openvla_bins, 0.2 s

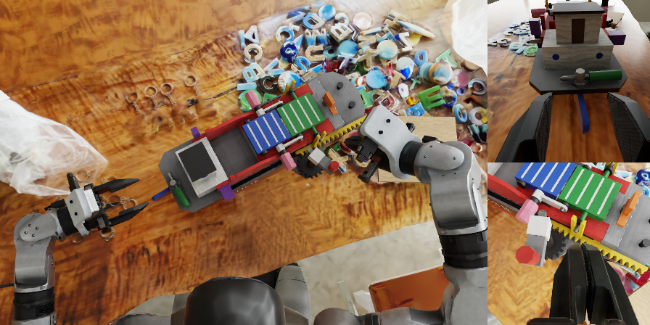R 174 -31 698, -59 -23 77, 57 -80 19, 0. L -184 55 748, 89 -35 29, 41 89 -19, 40. Camera 846, 0 -23 -97

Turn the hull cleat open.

130 121 134 127 131 133 0 128 128 128 128 128 128 125
